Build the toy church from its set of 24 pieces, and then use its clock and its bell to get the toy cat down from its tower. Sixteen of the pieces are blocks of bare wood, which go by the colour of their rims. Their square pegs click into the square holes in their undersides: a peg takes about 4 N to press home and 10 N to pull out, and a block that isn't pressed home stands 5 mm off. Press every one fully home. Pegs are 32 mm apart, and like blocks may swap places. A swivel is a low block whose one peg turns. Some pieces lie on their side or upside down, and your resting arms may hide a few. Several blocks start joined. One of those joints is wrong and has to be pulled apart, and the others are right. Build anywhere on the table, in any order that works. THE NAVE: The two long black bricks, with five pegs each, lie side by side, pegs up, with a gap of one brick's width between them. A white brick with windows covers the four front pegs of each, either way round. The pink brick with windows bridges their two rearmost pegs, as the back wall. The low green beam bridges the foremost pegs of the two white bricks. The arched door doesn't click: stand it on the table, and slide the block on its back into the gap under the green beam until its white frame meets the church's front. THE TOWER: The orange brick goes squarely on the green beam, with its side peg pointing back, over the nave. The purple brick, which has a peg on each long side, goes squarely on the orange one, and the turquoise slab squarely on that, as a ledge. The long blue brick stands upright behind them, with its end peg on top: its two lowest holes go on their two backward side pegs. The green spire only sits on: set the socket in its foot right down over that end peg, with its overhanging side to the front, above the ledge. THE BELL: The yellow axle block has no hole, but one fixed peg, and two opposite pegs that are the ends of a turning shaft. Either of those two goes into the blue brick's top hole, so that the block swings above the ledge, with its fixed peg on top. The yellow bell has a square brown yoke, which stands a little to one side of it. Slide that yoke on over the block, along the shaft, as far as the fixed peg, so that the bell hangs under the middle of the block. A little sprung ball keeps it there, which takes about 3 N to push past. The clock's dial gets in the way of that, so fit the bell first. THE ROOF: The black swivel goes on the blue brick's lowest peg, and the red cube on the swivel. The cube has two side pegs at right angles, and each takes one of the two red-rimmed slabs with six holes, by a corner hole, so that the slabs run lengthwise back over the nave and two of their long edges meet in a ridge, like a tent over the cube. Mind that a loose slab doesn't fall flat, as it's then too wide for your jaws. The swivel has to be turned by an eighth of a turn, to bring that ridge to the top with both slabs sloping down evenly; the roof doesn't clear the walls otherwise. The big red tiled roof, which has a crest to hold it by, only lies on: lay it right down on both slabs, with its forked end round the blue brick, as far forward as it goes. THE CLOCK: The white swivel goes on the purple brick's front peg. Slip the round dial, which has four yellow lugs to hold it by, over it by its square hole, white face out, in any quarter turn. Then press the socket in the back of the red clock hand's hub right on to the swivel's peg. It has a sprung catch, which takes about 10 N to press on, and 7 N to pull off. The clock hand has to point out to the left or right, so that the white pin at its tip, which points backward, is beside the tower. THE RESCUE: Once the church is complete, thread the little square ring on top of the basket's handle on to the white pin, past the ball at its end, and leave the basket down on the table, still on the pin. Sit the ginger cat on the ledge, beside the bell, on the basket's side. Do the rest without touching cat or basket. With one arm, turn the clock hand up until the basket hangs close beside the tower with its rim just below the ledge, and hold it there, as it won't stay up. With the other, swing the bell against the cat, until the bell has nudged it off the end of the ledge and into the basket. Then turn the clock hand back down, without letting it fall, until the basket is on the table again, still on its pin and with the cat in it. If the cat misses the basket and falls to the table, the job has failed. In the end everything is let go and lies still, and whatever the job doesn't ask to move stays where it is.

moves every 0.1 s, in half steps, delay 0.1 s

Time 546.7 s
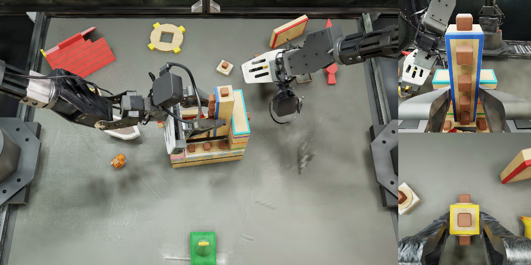C567 R535706385484587547595501530031 L511670335596525514486499599031

R489458506
R489466503
R490464504
R493462501
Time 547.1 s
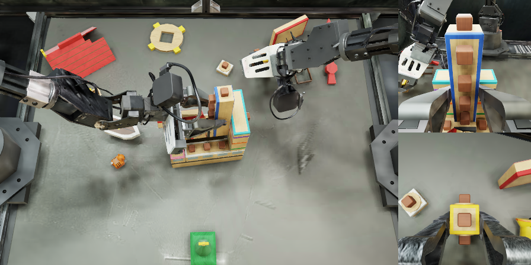C567 R534701385483586548595502530031 L511670335596525514486499599031

R491456503
R491456503
R493464501
R490464507506498506490
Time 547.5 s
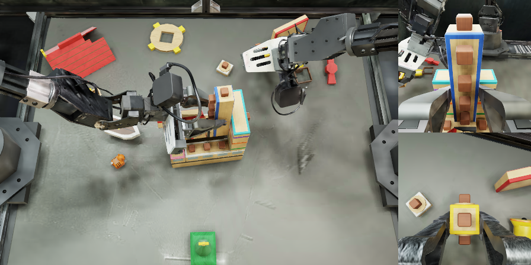C567 R534695385483586548595502530031 L511670335596525514486499599031

R489462511508496509490
R484460513508494511490
R486460514508494511490
R490472513507496507490
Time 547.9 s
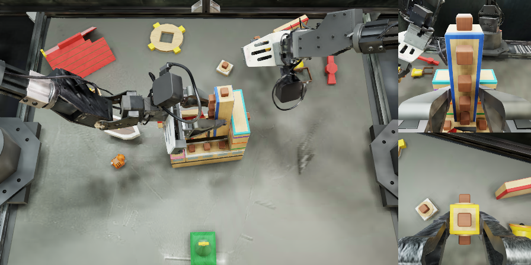C567 R533690387478584551594505533031 L511670335596525514486499599031

R490476513508494509490
R486472514510492513490
R486470514511490514490
R487468518511490514490
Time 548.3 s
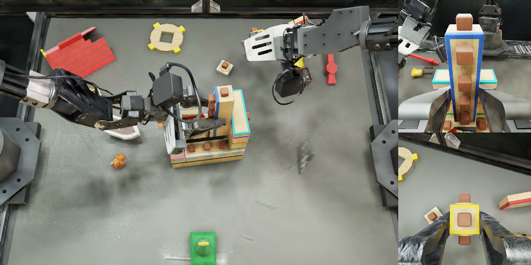C567 R530685389471579554593509536031 L511670335596525514486499599031

R491480511508492509490
R490476507508490511490
R487472504510486513490
R484468504511484514490
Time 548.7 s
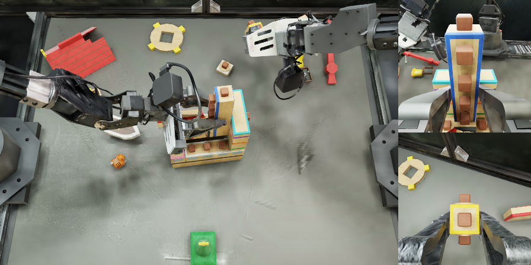C567 R528681391463574556590513542031 L511670335596525514486499599031

R487472507510486513490
R487474498507484513490
R487472493508480514490
R483466488508476514490
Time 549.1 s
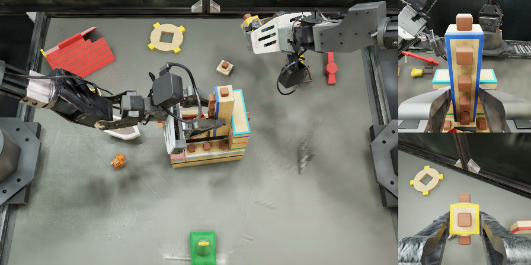C567 R526677391451567556584518551031 L511670335596525514486499599031

R489476491507482510490
R492480486504482507490
R492482477501480507490
R490480473503478509490
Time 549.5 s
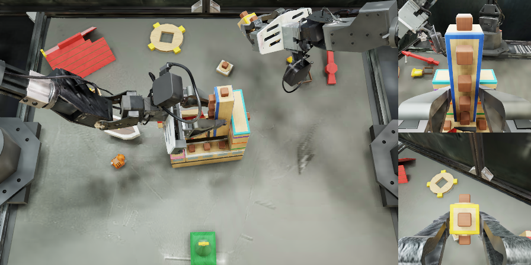C567 R524672389441562551576521562031 L511670335596525514486499599031

R493486476501482507490
R495484474501480504490
R493482473501480504490
R492482472500480506490
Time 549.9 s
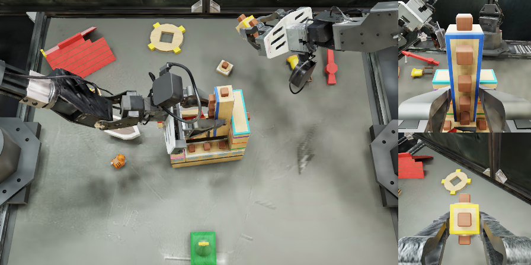C567 R522670384433559545567523571031 L511670335596525514486499599031

R492484472501480507490
R495488483499486501490
R497494489497490497490
R496490484500486497490
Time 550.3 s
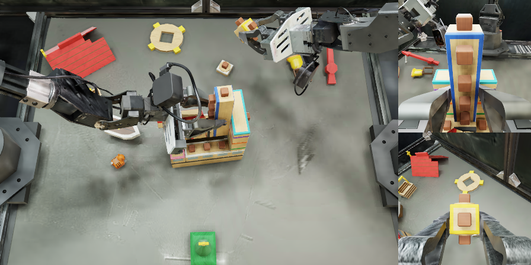C567 R521667380426556538559526576031 L511670335596525514486499599031

R496486479501482496490
R493482473504478496490
R490478473507476499490
R489476480507482501490
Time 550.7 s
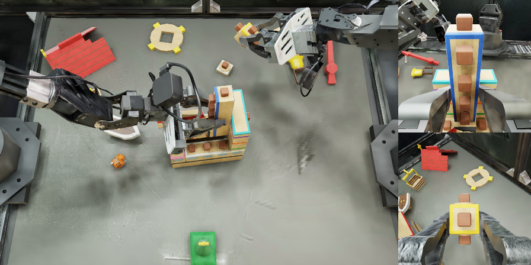C567 R521666376424557530552526582031 L511670335596525514486499599031

R490474481503484503490
R487472481503484503490
R488472479503482503490
R488470476503482503490
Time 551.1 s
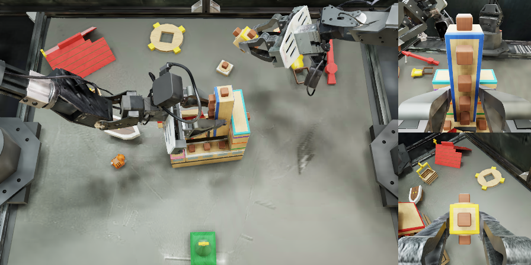C567 R519663371421557522542525587031 L511670335596525514486499599031

R488470479503484503490
R492472477503482500490
R495474474503482497490
R497474475503482497490
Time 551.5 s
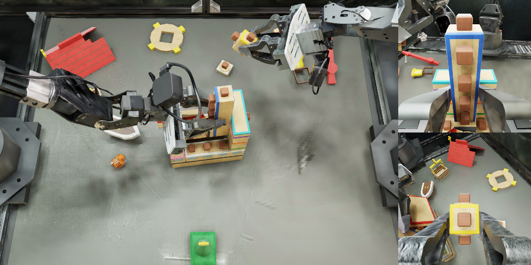C567 R519660366419557514533523592031 L511670335596525514486499599031

R499472476504482499490
R497478483504486499490
R503482483503486494490
R509484480504486490490
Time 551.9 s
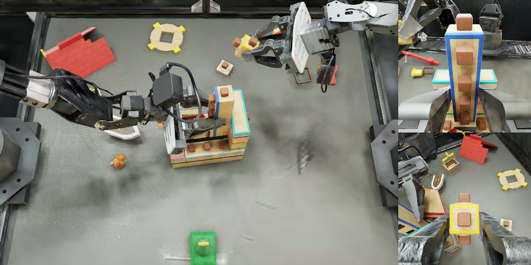C567 R519657362420559507523521595031 L511670335596525514486499599031

R512482478506484489490
R512484478507484490490
R513486476506482489490
R512490475504484487490
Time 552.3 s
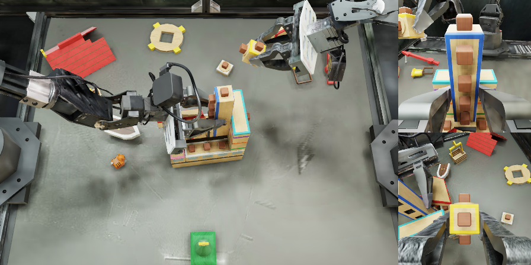C567 R523656358424565501516517597031 L511670335596525514486499599031

R510488473507484487490
R509490472507484487490
R507492468507482487490
R506494469507484487490
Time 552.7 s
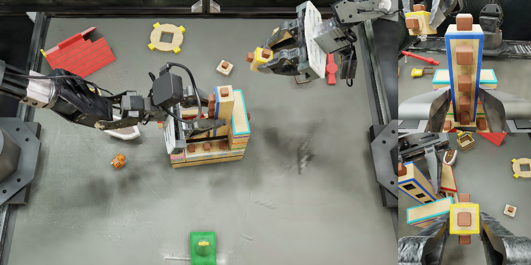C567 R526656353431572497508513599031 L511670335596525514486499599031

R507494468507484487490
R506494466507484487490
R500492477504488493490
R499494476504488493490
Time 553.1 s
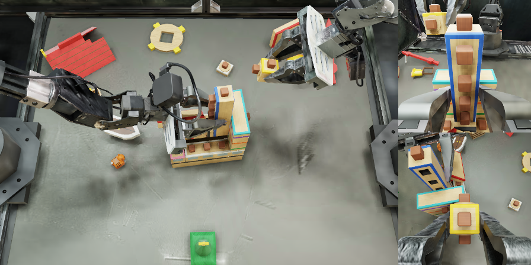C567 R529656348437578494501509600031 L511670335596525514486499599031

R500496475506488492490
R502496467507486490490
R500496466507484490490
R497496475507488493490
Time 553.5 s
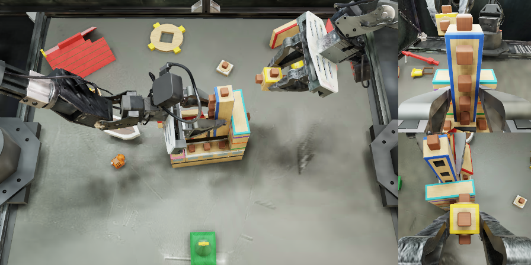C567 R530656343443582492494506600031 L511670335596525514486499599031

R495496477507490493490
R490496479507490493490
R488494476507490493490
R486496477506490494490
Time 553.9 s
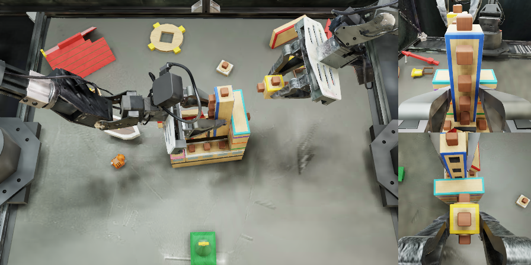C567 R531656340447585493489502599031 L511670335596525514486499599031

R483498486503494494490
R479498493
R477498494
R477498494
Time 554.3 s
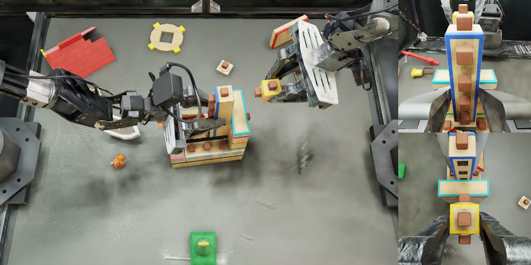C567 R529656338450587493486500599031 L511670335596525514486499599031

R479498493
R479498496
R479496496
R479498496
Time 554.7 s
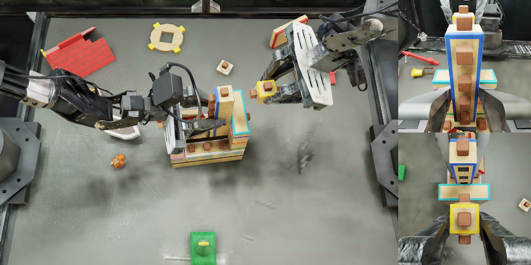C567 R527656337451587493486500599031 L511670335596525514486499599031

R479496496
R479498496
R480498494
R479496493
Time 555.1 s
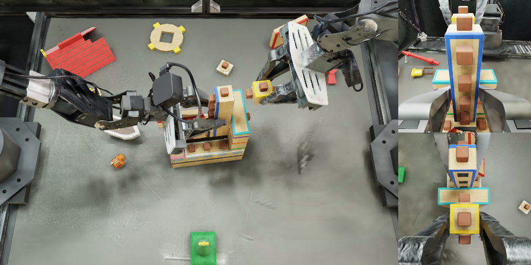C567 R525656337451587493486500599031 L511670335596525514486499599031

R477496494
R479496496
R482498496
R487498496
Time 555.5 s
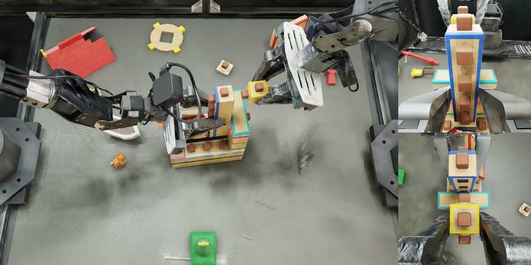C567 R524656337451587493486500599031 L511670335596525514486499599031

R489498494
R490498496
R490498496
R492498497
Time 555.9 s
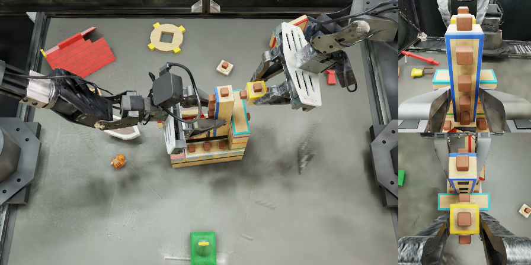C567 R523656337451587493486500599031 L511670335596525514486499599031

R494496497
hold
hold
hold
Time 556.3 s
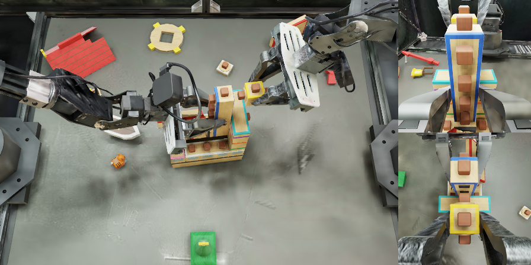C567 R522656336450587493486500599031 L511670335596525514486499599031

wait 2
R497502500
R494502500
R490500498
R490502498
R494502497
hold
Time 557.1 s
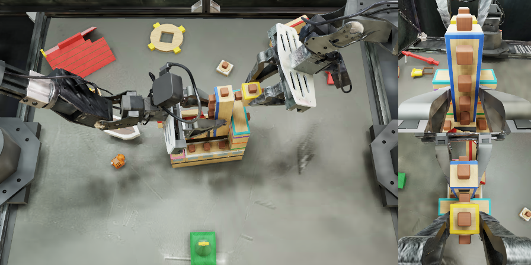C567 R521656336450587492486500599031 L511670335596525514486499599031

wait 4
R497500500
R494500500
R493500499
R493500499
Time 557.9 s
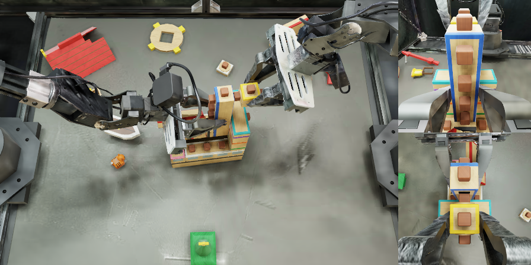C567 R520656336450587493486500599031 L511670335596525514486499599031

R492496500
R492496500
R489496497
R487496496
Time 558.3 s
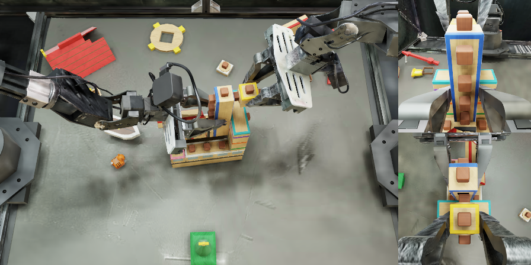C567 R520657336452587493486500599031 L511670335596525514486500599031

R487494496
R490494496
R489492497
R487492496
R487492496
R489492497
R489492494
R489492494
R490492496
R490494496
R489492497
R489492497
R490494496
R489492494
R490492496
R489490494
R489490491
R489486491500498506490
